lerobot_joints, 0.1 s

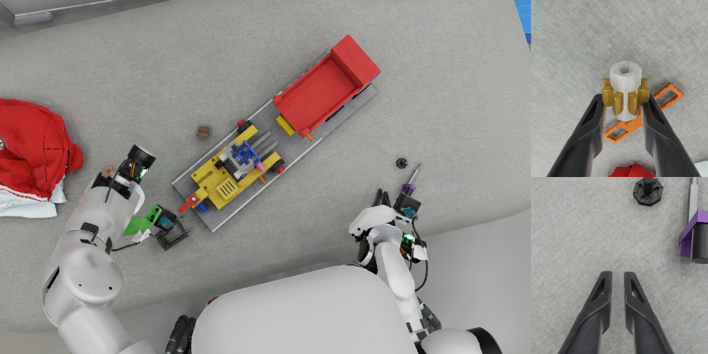R joints 13 -2 2 -8 27 -33 13, 212 -218 23, 69 -35 -63, -58 -79 -19, 9. L joints -85 31 -131 37 2 -35 -16, 311 213 36, 7 0 -100, -72 69 -5, 21. Camera 204 9 1023, 9 -3 -100, -22 -97 1
{"right_j1.pos": 13.1, "right_j2.pos": -2.0, "right_j3.pos": 2.4, "right_j4.pos": -8.1, "right_j5.pos": 26.6, "right_j6.pos": -33.1, "right_j7.pos": 13.3, "right_grip.pos": 21, "left_j1.pos": -84.7, "left_j2.pos": 30.8, "left_j3.pos": -130.9, "left_j4.pos": 36.8, "left_j5.pos": 2.5, "left_j6.pos": -34.9, "left_j7.pos": -16.1, "left_grip.pos": 51}

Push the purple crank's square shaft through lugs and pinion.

{"right_j1.pos": 16.5, "right_j2.pos": -0.4, "right_j3.pos": -2.0, "right_j4.pos": -9.5, "right_j5.pos": 28.1, "right_j6.pos": -34.8, "right_j7.pos": 14.5, "right_grip.pos": 20, "left_j1.pos": -84.7, "left_j2.pos": 30.8, "left_j3.pos": -130.9, "left_j4.pos": 36.8, "left_j5.pos": 2.5, "left_j6.pos": -34.9, "left_j7.pos": -16.1, "left_grip.pos": 0}
